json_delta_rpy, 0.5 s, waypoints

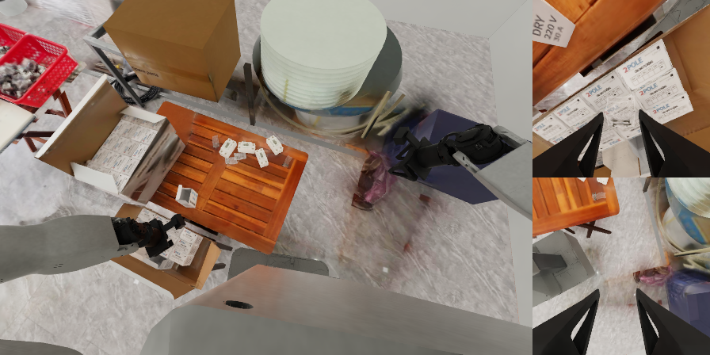R 481 -280 273, 16 31 -94, 88 -47 0, 55. L 161 427 94, 5 -4 -100, -74 -68 -1, 51. Base. Head 9 69. Camera 150 70 873, 35 6 -93, 16 -99 0

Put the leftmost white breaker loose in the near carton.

{"right": {"position": {"x": 0.5, "y": -0.8, "z": -0.1}, "rotation": {"roll": -0.4, "pitch": -0.1, "yaw": -0.4}, "grip": 0.62}, "left": {"position": {"x": 21.3, "y": -6.7, "z": 40.0}, "rotation": {"roll": 0.4, "pitch": 0.0, "yaw": 0.2}, "grip": 0.59}, "base": {"forward": -0.1, "left": 0.1, "turn_left": 0.0}, "head": {"pan": 0.0, "tilt": 0.1}}
